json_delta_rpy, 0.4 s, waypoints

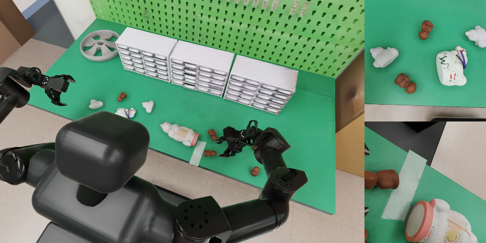R 427 -228 68, -25 59 -77, 91 41 2, 61. L 349 514 229, 35 -20 -91, -94 -9 -34, 107. Camera -16 -218 1040, 46 20 -87, 39 -92 0

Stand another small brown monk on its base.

{"right": {"position": {"x": -19.3, "y": 38.5, "z": -47.4}, "rotation": {"roll": -0.4, "pitch": 1.2, "yaw": 0.1}, "grip": 0.58}, "left": {"position": {"x": 0.0, "y": 0.0, "z": -0.1}}}
